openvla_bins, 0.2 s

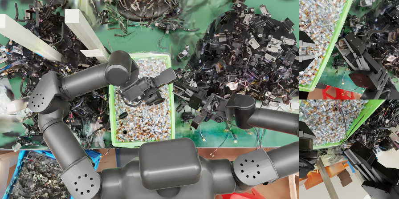R 115 -49 1114, -85 -47 25, 10 -60 -79, 38. L 44 -10 1070, 42 14 90, 39 87 -31, 15. Camera 1321, 0 -7 -100

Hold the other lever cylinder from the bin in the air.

129 127 128 128 128 129 0 141 115 130 126 113 119 0
